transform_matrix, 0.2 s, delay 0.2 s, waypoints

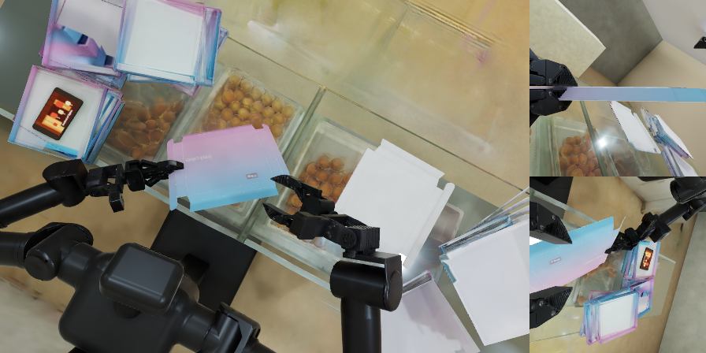R 373 -167 448, 1 77 -63, 96 16 21, 59. L 311 117 195, 62 -77 -13, -62 -39 -68, 3. Camera 363 -149 1325, 4 2 -100, 47 -88 0
right matrix: -0.264 0.965 0.006 0.373 0.611 0.163 0.775 -0.167 0.746 0.208 -0.633 0.448; gripper: 0.059
left matrix: -0.473 -0.622 0.625 0.311 -0.509 -0.386 -0.769 0.117 0.719 -0.682 -0.134 0.195; gripper: 0.003

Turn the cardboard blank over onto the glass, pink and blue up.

right matrix: -0.261 0.965 0.013 0.381 0.609 0.155 0.778 -0.191 0.749 0.211 -0.628 0.448
left matrix: -0.532 -0.523 0.665 0.306 -0.588 -0.337 -0.735 0.115 0.609 -0.783 -0.129 0.170; gripper: 0.000
